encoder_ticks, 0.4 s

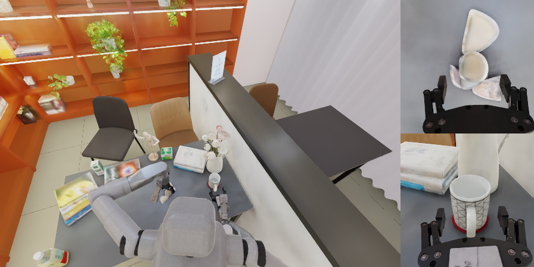R joints -20 49 -45 -132 22 -2 -48, 351 -129 123, 97 17 -16, 17 -98 1, 69. L joints -75 53 89 -107 25 -57 -74, 355 202 54, -1 -2 -100, 35 94 -2, 70. Camera -97 -16 1176, 66 2 -75, 7 -100 3
1825,2605,1534,550,2298,2026,1499,69,1199,2654,3059,836,2336,1402,1203,70

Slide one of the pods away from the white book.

1825,2605,1534,550,2298,2026,1499,70,1190,2649,3070,837,2343,1390,1205,70
